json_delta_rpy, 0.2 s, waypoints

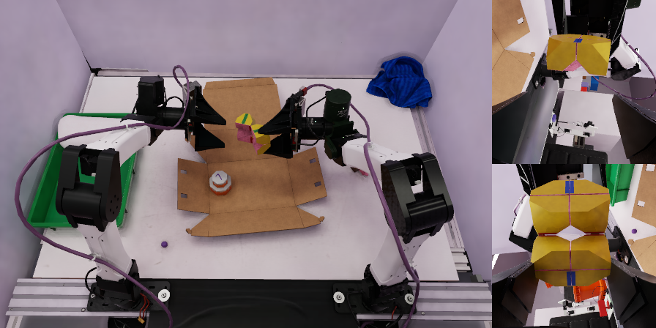R 334 -29 224, 7 100 -7, -5 -7 -100, 72. L 358 80 217, 5 -99 -11, 0 -11 99, 93. Camera -178 9 943, 52 1 -85, 1 -100 0

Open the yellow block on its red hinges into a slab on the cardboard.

{"right": {"position": {"x": -7.4, "y": -2.2, "z": -19.8}, "rotation": {"roll": -14.1, "pitch": 1.0, "yaw": -6.1}, "grip": 0.34}, "left": {"position": {"x": -50.8, "y": 30.9, "z": -22.5}, "rotation": {"roll": 17.3, "pitch": -2.6, "yaw": 0.1}, "grip": 1.00}}
